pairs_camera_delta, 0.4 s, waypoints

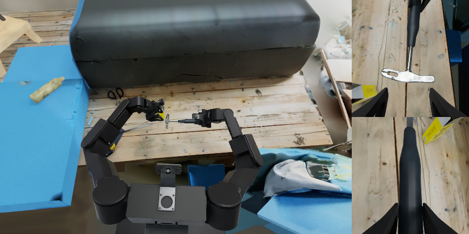R 124 24 1297, -58 18 79, 2 -97 24, 29. L -83 -7 1245, 67 36 65, 9 83 -56, 51. Camera 1265, 0 -55 -83

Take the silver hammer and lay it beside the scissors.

R: position x=-35 y=-15 z=-14 rotation rx=+1.7 ry=-1.8 rz=-3.4 grip=-29 | L: position x=+3 y=+1 z=+2 rotation rx=-0.3 ry=+0.3 rz=+0.2 grip=+1
